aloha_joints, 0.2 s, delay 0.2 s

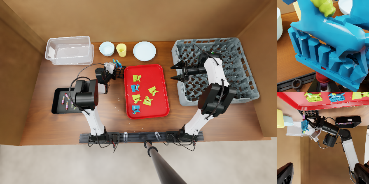R joints -15 117 98 -87 -62 73, 374 -187 198, 8 89 -45, -99 11 4, 67. L joints 3 125 51 51 26 14, 504 193 38, 84 -41 -36, -44 -90 -2, 10. Camera 29 30 895, 31 -1 -95, -2 -100 0
[0.056, 2.186, 0.884, 0.887, 0.448, 0.236, 0.10, -0.254, 2.045, 1.702, -1.517, -1.079, 1.268, 0.72]

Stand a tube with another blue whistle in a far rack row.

[0.064, 2.173, 0.858, 0.899, 0.456, 0.240, 0.25, -0.172, 1.984, 1.665, -1.390, -0.952, 1.405, 0.84]
